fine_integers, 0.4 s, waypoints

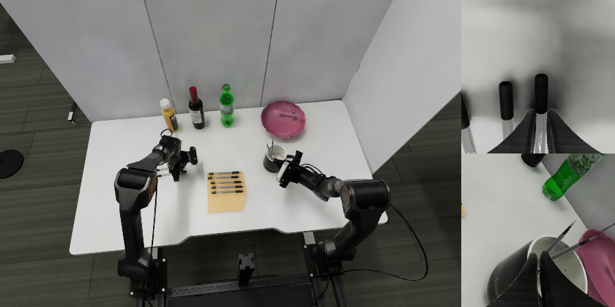R 347 -183 118, 72 57 -40, 68 -48 55, 2. L 385 218 14, -1 9 -100, -100 -10 0, 8. Camera -133 16 1063, 49 -2 -87, -8 -100 -2
34679,-18318,11753,-20730,-15963,-17218,158,38538,21752,1390,-22839,20690,1009,838

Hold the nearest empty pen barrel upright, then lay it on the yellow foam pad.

32088,-18027,17277,-20329,-16032,-18110,0,36951,20071,6930,-24108,17340,-3761,0
